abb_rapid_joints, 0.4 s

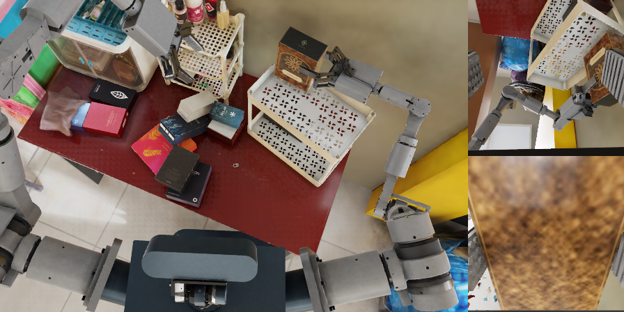R joints -76 85 127 -97 90 82 -62, 581 -237 416, 50 85 -15, 86 -51 2, 62. L joints -69 80 87 -76 138 80 -86, 455 64 564, -9 -54 -84, 99 -16 0, 80. Camera -40 -48 1334, 33 1 -94, 4 -100 0
T_ROB_R: MoveAbsJ [-75.8,85.3,126.8,-96.5,90.4,82.2,-61.7], vmax, fine, tool0;
T_ROB_R: g_MoveTo 62.0;
T_ROB_L: MoveAbsJ [-68.7,80.1,86.9,-76.0,138.0,79.7,-85.7], vmax, fine, tool0;
T_ROB_L: g_MoveTo 79.6;

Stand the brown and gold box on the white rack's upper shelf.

T_ROB_R: MoveAbsJ [-76.4,85.9,126.6,-95.5,90.5,81.9,-63.4], vmax, fine, tool0;
T_ROB_R: g_MoveTo 21.0;
T_ROB_L: MoveAbsJ [-68.6,80.5,86.8,-76.3,138.0,79.4,-85.8], vmax, fine, tool0;
T_ROB_L: g_MoveTo 80.4;
